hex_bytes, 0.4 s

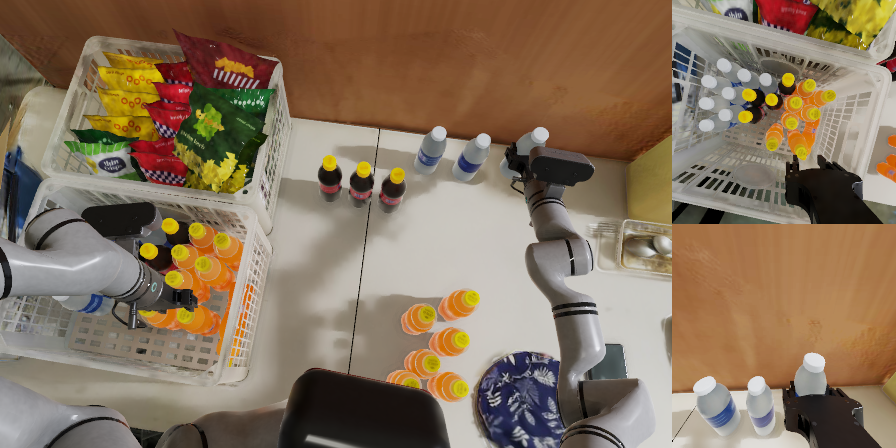R 394 851 423, 15 54 83, 98 0 -18, 53. L -269 769 98, 1 100 -6, 100 0 8, 42. Camera 1008, 0 95 30, 100 0 0

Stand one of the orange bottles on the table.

6BE8158D28007FF803CE27FC80087E800800800553
